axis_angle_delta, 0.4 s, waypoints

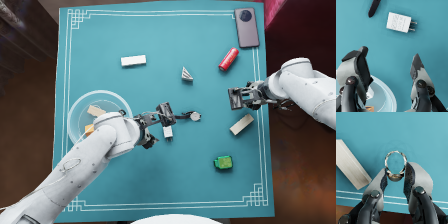R 417 -255 45, -5 41 -91, 99 12 0, 25. L 312 58 87, 12 -34 -93, -93 -36 1, 59. Camera 237 11 992, 15 -1 -99, -2 -100 0

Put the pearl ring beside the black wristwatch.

right position: -2.5 3.6 2.5; rotation: 0.08 -0.02 -1.00 5.2; gripper: 0.0
left position: 0.1 2.6 -0.1; rotation: 0.16 0.12 0.98 4.7; gripper: 5.8
